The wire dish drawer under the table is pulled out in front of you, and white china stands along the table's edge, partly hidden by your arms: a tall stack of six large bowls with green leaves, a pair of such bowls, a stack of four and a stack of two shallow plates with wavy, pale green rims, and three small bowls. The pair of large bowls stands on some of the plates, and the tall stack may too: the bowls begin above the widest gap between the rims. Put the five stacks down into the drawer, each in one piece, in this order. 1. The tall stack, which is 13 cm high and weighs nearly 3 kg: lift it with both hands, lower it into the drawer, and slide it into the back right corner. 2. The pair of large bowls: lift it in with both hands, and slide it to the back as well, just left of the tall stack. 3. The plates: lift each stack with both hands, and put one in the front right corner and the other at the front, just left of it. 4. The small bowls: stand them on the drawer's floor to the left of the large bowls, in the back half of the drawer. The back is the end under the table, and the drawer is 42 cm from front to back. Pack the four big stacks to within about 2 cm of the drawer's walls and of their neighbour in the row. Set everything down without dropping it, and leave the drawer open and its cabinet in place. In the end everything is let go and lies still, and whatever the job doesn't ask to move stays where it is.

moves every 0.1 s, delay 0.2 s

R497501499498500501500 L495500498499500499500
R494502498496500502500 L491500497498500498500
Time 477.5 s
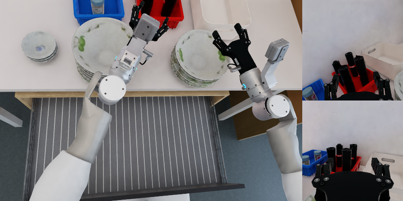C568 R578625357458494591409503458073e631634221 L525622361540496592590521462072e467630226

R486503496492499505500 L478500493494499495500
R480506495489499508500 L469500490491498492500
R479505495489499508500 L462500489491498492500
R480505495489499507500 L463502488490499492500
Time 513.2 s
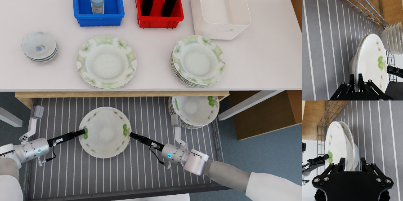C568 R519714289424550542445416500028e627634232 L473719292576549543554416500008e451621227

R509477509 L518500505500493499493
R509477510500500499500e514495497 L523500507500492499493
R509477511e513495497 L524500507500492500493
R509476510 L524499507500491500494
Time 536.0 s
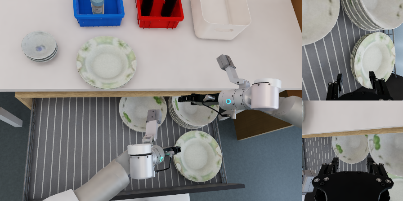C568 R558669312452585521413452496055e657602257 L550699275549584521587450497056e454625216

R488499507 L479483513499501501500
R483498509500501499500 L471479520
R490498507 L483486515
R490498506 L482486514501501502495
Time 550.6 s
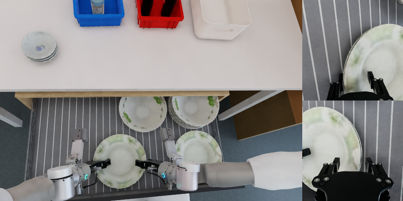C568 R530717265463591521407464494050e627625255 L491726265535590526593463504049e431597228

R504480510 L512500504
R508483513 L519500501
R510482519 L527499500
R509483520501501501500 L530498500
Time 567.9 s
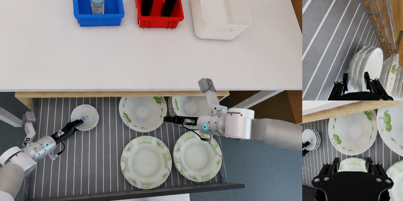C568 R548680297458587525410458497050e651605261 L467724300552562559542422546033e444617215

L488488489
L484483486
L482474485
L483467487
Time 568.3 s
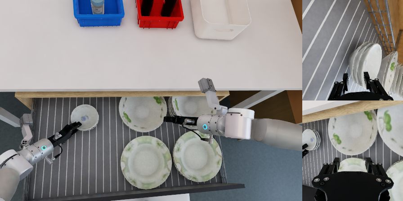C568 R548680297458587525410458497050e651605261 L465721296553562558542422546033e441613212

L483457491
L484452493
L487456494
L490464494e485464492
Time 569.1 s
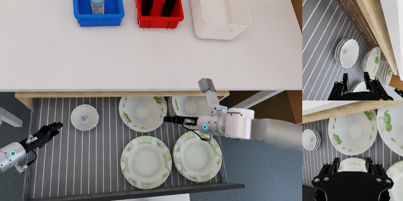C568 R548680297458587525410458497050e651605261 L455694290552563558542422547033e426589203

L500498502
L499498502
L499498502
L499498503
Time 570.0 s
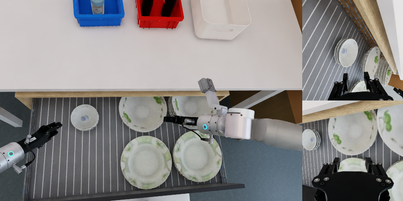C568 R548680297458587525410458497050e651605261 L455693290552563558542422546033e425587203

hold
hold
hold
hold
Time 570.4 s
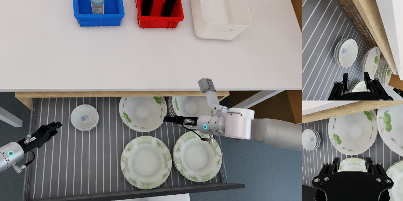C568 R548680297458587525410458497050e651605261 L454693290552563558542422546033e425587203

hold
hold
hold
hold
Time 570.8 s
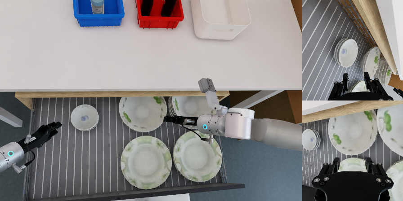C568 R548680297458587525410458497050e651605261 L454693290552563558542422546033e425587203

hold
hold
hold
hold
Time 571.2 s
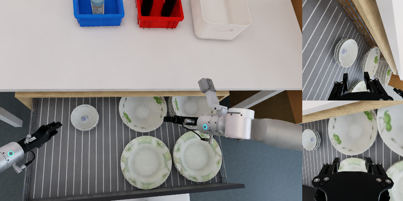C568 R548680297458587525410458497050e651605261 L454693290552563558542422546033e425587203

done
